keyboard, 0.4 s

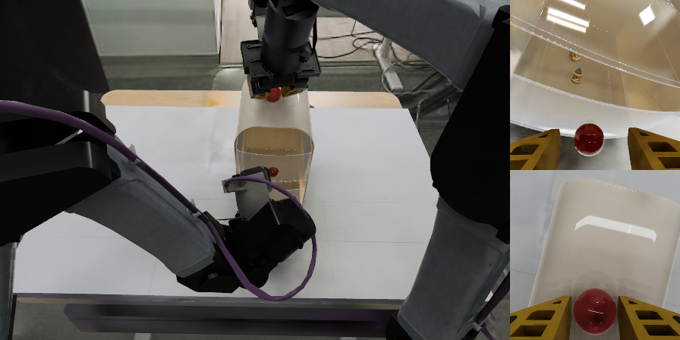R 30 329 482, -7 91 42, 98 -1 19, 27. L 36 511 388, 23 41 88, 91 -42 -4, 41. Camera 559, 0 73 68, 100 0 0

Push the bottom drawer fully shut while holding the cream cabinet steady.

R> x27
